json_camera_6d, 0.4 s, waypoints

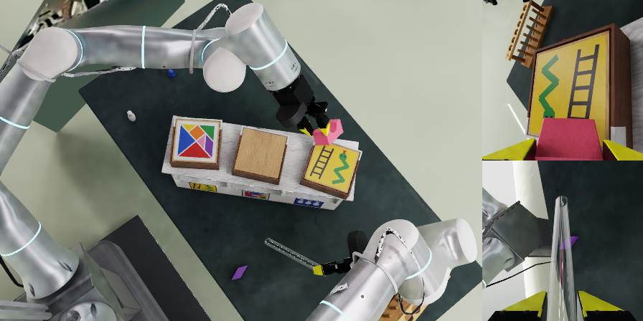R 205 281 1327, -79 23 57, 59 4 81, 19. L 200 -80 1349, 52 63 57, -74 -1 68, 40. Camera 1533, 0 -29 -96
{"right": {"position": [0.205, 0.281, 1.327], "rotation": [-0.161, -0.974, 0.162, 0.591, 0.036, 0.806], "gripper": 0.019}, "left": {"position": [0.200, -0.080, 1.349], "rotation": [-0.434, 0.773, -0.462, -0.736, -0.008, 0.677], "gripper": 0.040}}

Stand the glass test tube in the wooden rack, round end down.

{"right": {"position": [0.302, 0.302, 1.269], "rotation": [-0.308, -0.870, 0.384, 0.805, -0.023, 0.592], "gripper": 0.005}, "left": {"position": [0.200, -0.080, 1.349], "rotation": [-0.434, 0.773, -0.463, -0.735, -0.008, 0.678], "gripper": 0.000}}
